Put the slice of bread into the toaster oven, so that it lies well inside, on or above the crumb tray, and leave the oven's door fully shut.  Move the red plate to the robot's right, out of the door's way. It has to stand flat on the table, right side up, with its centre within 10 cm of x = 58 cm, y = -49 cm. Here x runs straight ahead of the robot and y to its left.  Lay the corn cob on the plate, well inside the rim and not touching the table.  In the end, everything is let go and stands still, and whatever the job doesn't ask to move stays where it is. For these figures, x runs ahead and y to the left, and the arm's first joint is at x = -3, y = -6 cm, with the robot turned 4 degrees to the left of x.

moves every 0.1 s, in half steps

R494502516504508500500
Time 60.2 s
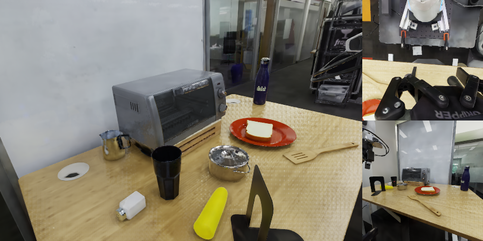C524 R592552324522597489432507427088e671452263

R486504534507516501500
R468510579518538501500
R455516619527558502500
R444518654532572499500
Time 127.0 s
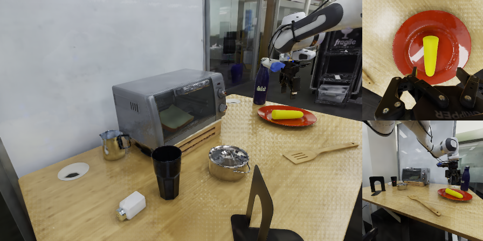C524 R623574477512599501502499600088e632492358

R508418438
R508458449
R509486461
R509500470
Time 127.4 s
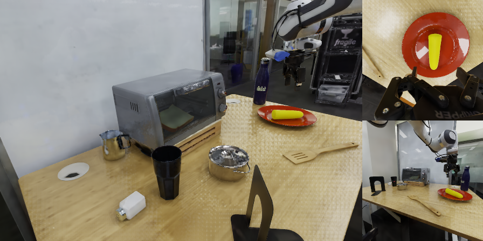C524 R623566472512599500503500600088e632485354

R508504477
R507502480
R504498483
R503496486
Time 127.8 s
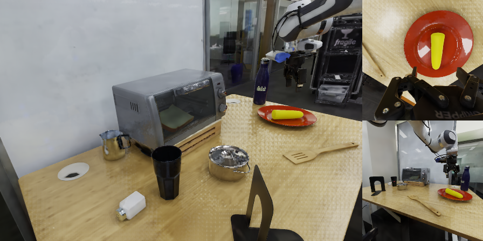C524 R623567471513599499503501600088e632484354

R502496490
R502500495
hold
R502504504
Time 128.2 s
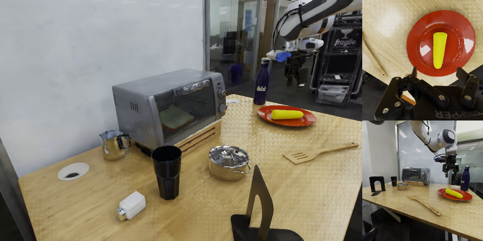C524 R624566469513599499503501600088e632482352

R501504506
R501502506
R501500506
R500500504
R500500504
R500500504
R500500504
R500500504
R500500504
R500500504
R500500504
R500500504
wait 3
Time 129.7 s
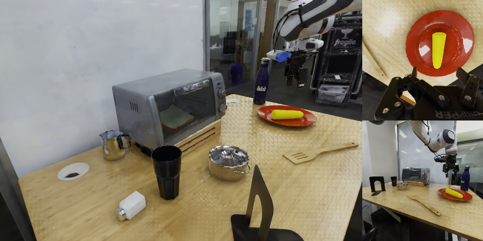C524 R624566470513599499503500600088e632482352

hold
hold
hold
hold
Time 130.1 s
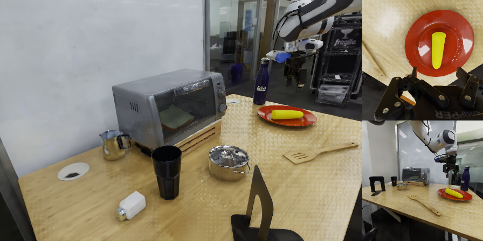C524 R624567470514599500502500600088e632482353

hold
hold
hold
R486494487500504504460
R469492478501506508460
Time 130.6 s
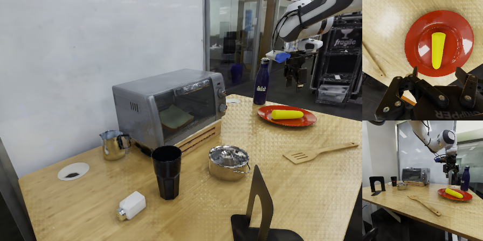C524 R623567470514599500502500600080e631482352

R428480453502514519460
R389468430504522529460
R360458407505528537460
R349452391505530543460
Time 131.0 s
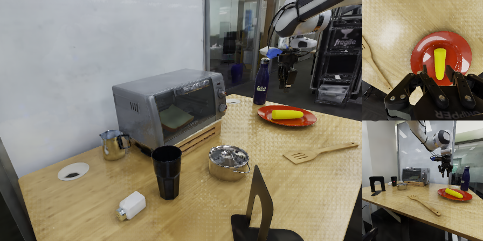C524 R607564465502600501510499600043e630477348

R349450380505532543460
R355452375504534546462
R359456373504536544470
R362458372504536544480
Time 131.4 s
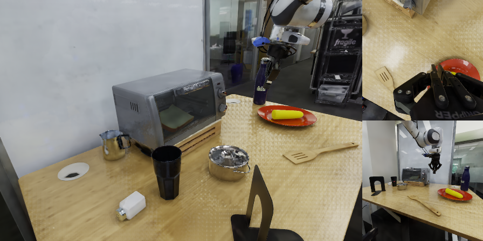C524 R582556452482598505523499597006e629466337

R365458373504536544489
R368458374504538544500
R371458377503538542500
R375460382503538542500
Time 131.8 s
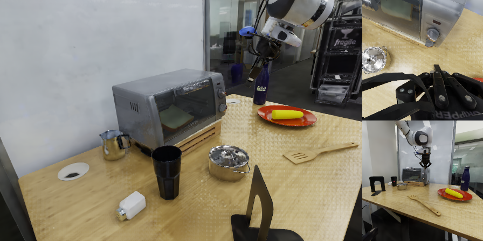C524 R558550438462592511536503593000e628458326

R385466399502534536500
R397472418503530532500
R413482450501524522500
R424490480500520515500
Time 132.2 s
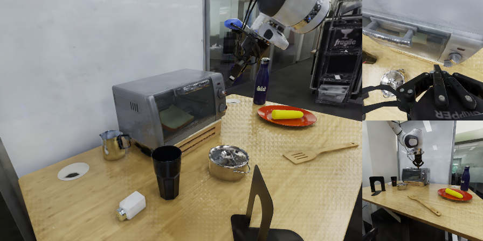C524 R538546428451586517543507590000e627455320

R433496505498516510500
R431502523499514507500
R441504530498512505500
R453508533499510503500
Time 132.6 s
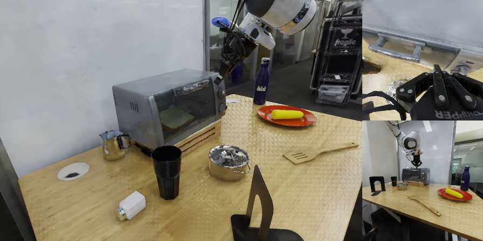C524 R528545428449584517545509589000e623457322

R474508526499510503500
R490506522498510501500
R500504515500508500500
R505502511500508500500
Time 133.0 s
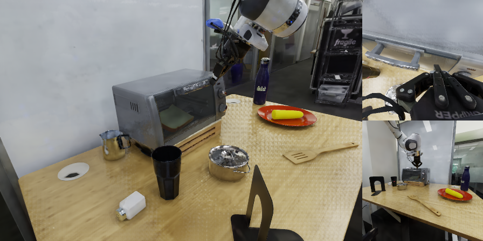C524 R525545430449584518546509588000e621459324

R506500508500508500500
R507502506498508501500
R507502506500508500500
R504502505
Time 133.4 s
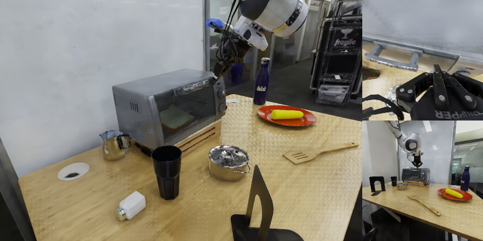C524 R526545431449584519548510587000e621459324

hold
hold
R503502497
R503502497
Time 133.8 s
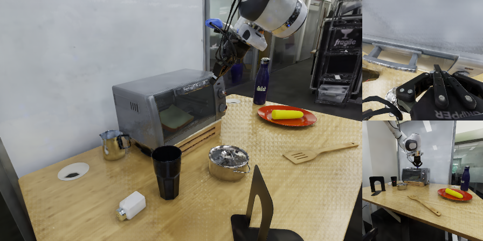C524 R525545431450584520549509587000e621460324

R505502496
R505502496
R503502497
R503500497
R503498497
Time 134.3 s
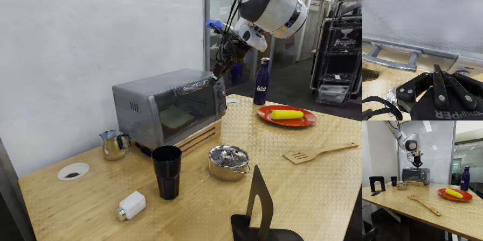C524 R526546431450584520549509586000e621460324

R501498497
R501496497
R501496497
R501496497
R501496497
R501496497
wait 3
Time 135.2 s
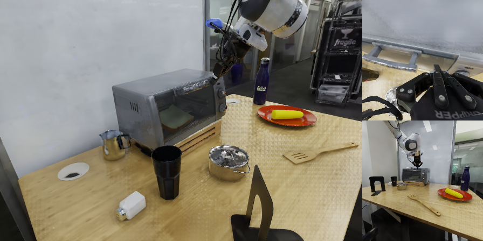C524 R526545431450584520549509587000e621459324

hold
R497504503
R493506505
R489506509
R484510513
R482512519
R480514524
R475514528
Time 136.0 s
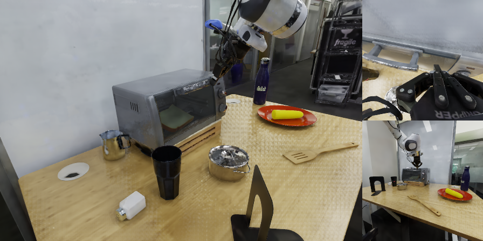C524 R525546430450584519549509587000e621460324

R472514532
R469512535
R469512535
R467512536
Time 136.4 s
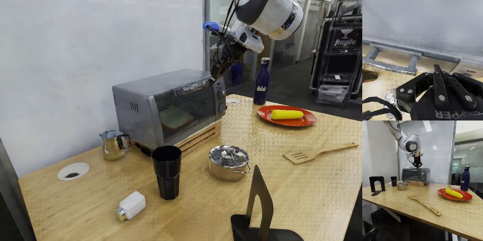C524 R524547432450584520549509587000e619461326

R469514535
R472512532
R477510527
R479508527
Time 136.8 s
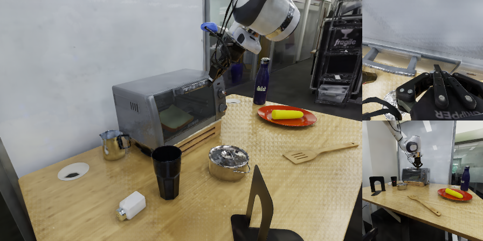C524 R523548433450584520549508587000e619462327

R479508527
R479508527
R500500500
hold
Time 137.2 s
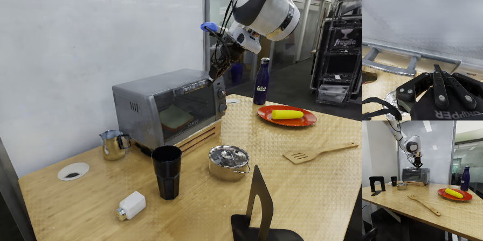C524 R523548433450585519549509587000e619462327

hold
hold
hold
hold
hold
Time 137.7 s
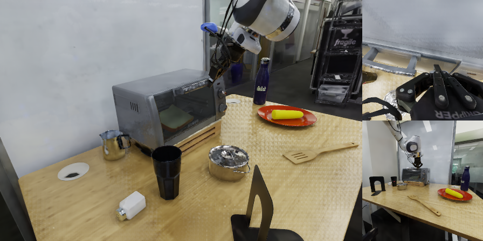C524 R523548433451585519549509587000e619462327

R507496495
R512494488
R529488470
R546480454
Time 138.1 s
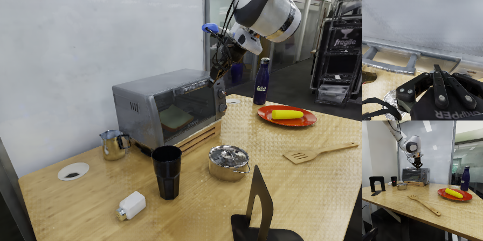C524 R524548432451585520550509586000e620461325

R567466432500498500540
R585454418500498500540
R597446406500498500540
R605444399500496500540
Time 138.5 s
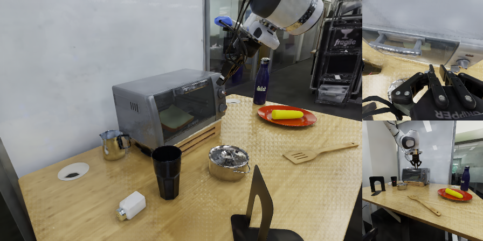C524 R534543424451585520550509586024e626454317

R591454409500496500540
R575464420500496500540
R547478443498496501540
R527490462498496501540
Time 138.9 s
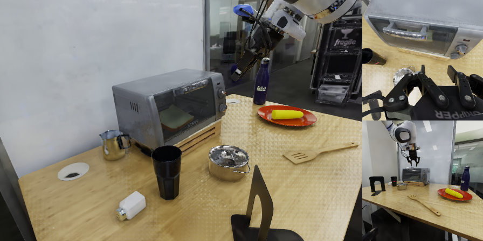C524 R543538415451584521551508586059e633449306

R515496478498496501533
R508498488498496501524
R505496491498496501515
R504494494498496501507
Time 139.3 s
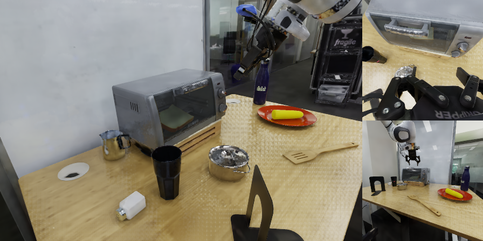C524 R544538414451585521550508586088e634448304

R504494494
R503494492
R501496491
R499498494
